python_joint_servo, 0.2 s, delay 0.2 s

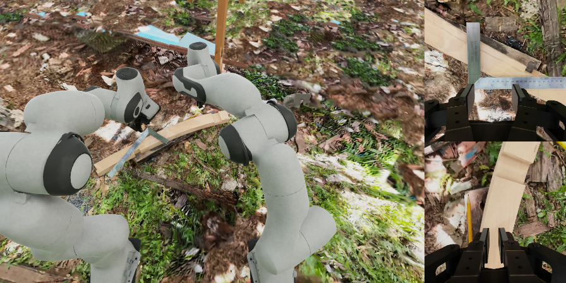R joints 30 39 -8 -80 6 119 30, 660 -5 217, 0 0 -100, -81 -59 0, 12. L joints 8 -3 -17 -138 5 140 63, 502 236 249, 10 5 -99, -86 51 -6, 42. Camera -160 -46 1140, 55 -2 -84, 0 -100 2
right.servo_j([0.528, 0.682, -0.134, -1.401, 0.098, 2.070, 0.528])
right.gripper.move(0.012)
left.servo_j([0.142, -0.047, -0.300, -2.409, 0.083, 2.451, 1.102])
left.gripper.move(0.042)

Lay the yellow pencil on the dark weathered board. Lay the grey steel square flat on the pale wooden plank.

finish()
